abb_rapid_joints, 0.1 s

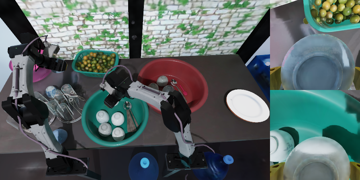R joints 47 117 98 -42 -4 -7, 335 74 121, 27 41 -87, 82 -57 -1, 75. L joints 12 118 131 -73 13 26, 485 379 260, 53 -11 -84, -28 -96 -6, 85. Camera -125 -46 865, 57 -1 -82, -4 -100 -1
T_ROB_R: MoveAbsJ [47.5,117.4,98.5,-42.0,-3.7,-6.8], vmax, fine, tool0;
T_ROB_R: g_MoveTo 74.8;
T_ROB_L: MoveAbsJ [12.3,117.9,131.1,-73.0,12.7,26.1], vmax, fine, tool0;
T_ROB_L: g_MoveTo 84.8;

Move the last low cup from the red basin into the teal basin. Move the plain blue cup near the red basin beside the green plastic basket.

T_ROB_R: MoveAbsJ [48.8,119.4,93.9,-36.0,0.2,0.2], vmax, fine, tool0;
T_ROB_R: g_MoveTo 34.1;
T_ROB_L: MoveAbsJ [16.1,127.8,135.8,-67.3,17.3,31.0], vmax, fine, tool0;
T_ROB_L: g_MoveTo 43.8;
